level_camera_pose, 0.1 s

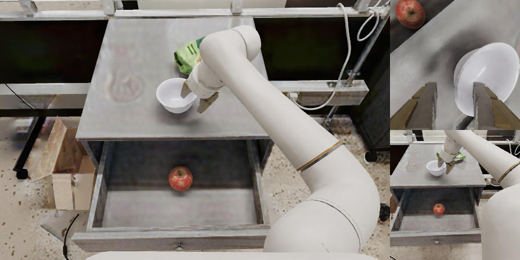R -8 618 565, -32 92 23, -74 -40 54, 48. Camera 1149, 0 80 60, 100 0 0
R498654391468592523426460554048

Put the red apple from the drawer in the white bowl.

R501645387469592524423461551089
